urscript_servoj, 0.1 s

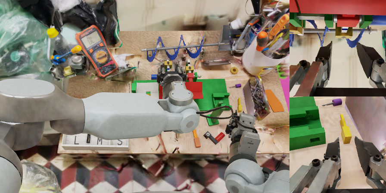R joints -46 48 -44 87 58 21 59, 446 -282 18, 83 -26 -49, -25 -96 8, 22. L joints 7 -79 73 -75 92 17 66, 590 -30 107, 85 2 -52, -2 100 -1, 35. Camera 103 46 844, 44 1 -90, 1 -100 -1
servoj([-0.7979, 0.8335, -0.7633, 1.5106, 1.0053, 0.3683, 1.0350]) # right
rq_move(195) # right
servoj([0.1164, -1.3754, 1.2715, -1.3076, 1.6128, 0.2945, 1.1509]) # left
rq_move(158) # left

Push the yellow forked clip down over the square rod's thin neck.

servoj([-0.7902, 0.8410, -0.7607, 1.4877, 1.0137, 0.3661, 1.0195]) # right
rq_move(156) # left
